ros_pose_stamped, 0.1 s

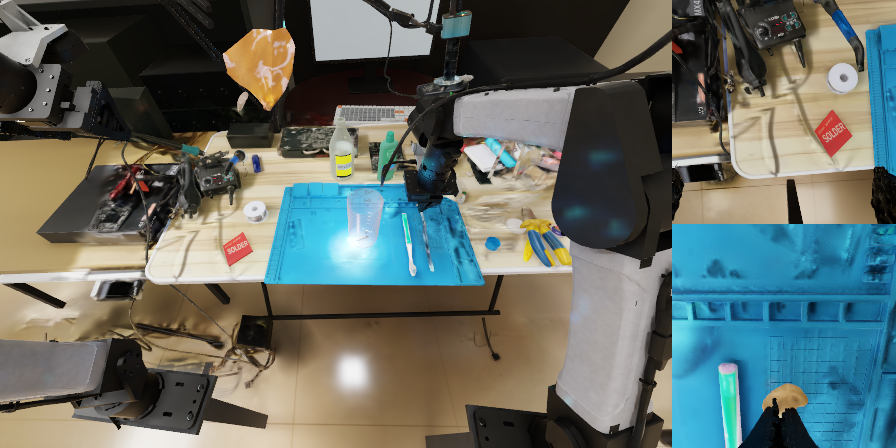R 416 -163 45, 11 2 -99, 8 -100 -1, 3. L 279 358 317, 49 2 -87, 2 -100 -1, 94. Camera -23 -31 511, 62 10 -78, 10 -99 -5
right_pose: {position: {x: 0.4164, y: -0.1625, z: 0.0455}, orientation: {x: -0.998, y: -0.038, z: -0.058, w: 0.007}}
right_gripper: {position: 0.0027}
left_pose: {position: {x: 0.2788, y: 0.3577, z: 0.3171}, orientation: {x: -0.967, y: -0.006, z: -0.255, w: 0.009}}
left_gripper: {position: 0.0940}

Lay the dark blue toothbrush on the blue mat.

right_pose: {position: {x: 0.4006, y: -0.1672, z: 0.0220}, orientation: {x: -0.999, y: -0.038, z: -0.028, w: -0.004}}
right_gripper: {position: 0.0000}
left_pose: {position: {x: 0.2788, y: 0.3577, z: 0.3172}, orientation: {x: -0.967, y: -0.006, z: -0.255, w: 0.009}}
